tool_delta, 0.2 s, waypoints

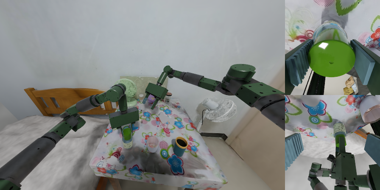R 41 327 469, -47 79 -38, 58 -5 -81, 86. L -94 433 326, 4 100 -8, 91 0 41, 49. Base. Camera 548, 0 47 88, 100 0 0

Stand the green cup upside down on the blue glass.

R500500500500500500501 L501500507501501500527 B500500500
